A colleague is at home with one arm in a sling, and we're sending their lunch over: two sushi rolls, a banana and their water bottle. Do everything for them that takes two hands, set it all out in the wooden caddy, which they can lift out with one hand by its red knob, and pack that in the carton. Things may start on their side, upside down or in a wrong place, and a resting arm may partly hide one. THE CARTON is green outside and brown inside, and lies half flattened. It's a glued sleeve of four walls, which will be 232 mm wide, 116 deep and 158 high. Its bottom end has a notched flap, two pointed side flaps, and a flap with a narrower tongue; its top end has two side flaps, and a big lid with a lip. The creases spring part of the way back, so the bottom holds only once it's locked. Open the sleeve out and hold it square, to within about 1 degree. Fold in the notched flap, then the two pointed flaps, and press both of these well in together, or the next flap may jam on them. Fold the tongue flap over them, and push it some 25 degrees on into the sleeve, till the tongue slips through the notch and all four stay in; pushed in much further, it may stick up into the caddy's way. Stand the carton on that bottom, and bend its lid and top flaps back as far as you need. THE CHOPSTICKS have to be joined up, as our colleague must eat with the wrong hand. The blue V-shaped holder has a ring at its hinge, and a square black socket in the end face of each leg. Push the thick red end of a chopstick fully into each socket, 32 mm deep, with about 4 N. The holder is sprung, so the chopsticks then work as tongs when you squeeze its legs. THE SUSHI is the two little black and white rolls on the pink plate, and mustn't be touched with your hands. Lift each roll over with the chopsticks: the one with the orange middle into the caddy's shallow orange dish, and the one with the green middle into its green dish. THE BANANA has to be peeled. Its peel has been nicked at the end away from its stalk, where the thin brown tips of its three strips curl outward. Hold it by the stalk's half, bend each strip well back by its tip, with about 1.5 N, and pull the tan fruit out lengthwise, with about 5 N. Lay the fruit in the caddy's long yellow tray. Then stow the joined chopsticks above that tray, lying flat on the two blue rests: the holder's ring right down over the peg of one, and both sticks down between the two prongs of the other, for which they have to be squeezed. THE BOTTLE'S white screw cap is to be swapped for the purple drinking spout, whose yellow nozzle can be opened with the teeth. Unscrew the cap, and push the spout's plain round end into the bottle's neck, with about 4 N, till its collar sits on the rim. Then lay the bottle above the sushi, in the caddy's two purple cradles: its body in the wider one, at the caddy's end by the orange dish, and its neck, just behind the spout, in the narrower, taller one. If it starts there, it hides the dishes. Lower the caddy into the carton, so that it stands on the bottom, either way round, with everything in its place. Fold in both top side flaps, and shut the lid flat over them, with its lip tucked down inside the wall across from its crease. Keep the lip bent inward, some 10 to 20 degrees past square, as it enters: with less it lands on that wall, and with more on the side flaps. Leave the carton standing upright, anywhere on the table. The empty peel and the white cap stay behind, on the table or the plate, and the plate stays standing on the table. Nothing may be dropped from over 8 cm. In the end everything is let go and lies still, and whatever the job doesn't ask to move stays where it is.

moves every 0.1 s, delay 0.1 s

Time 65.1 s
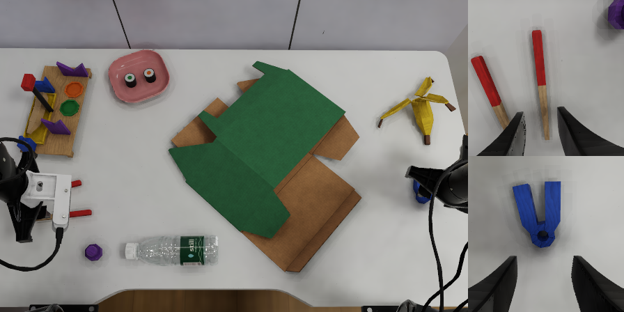C567 R603696313511599512591495458049 L411701306496600499513499401030

hold
hold
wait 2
R500511501 L500511499
R501519502 L501520499
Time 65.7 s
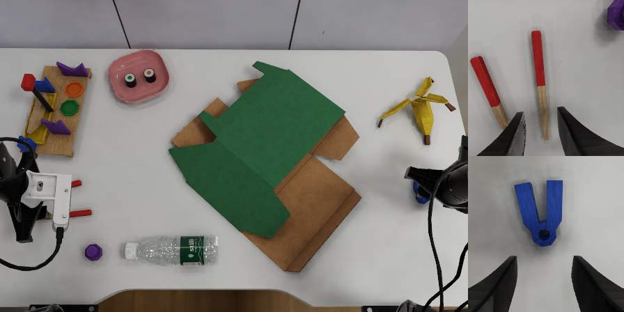C567 R603696313511599512591495458049 L411701305497600498514499401030

R501519503 L501520500500500499500
R501520502 L501519500
R501518502 L500517500
R501518501 L500517499
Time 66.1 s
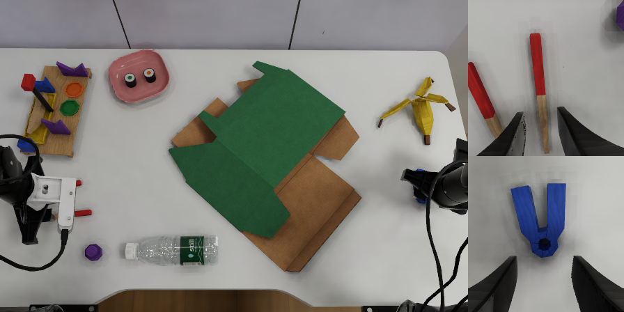C567 R603702314511599513591495459049 L411707305497600497514497401030

R500515501 L500515499
R500512500 L500511499
R500510500 L500510500
R500511500 L500510499
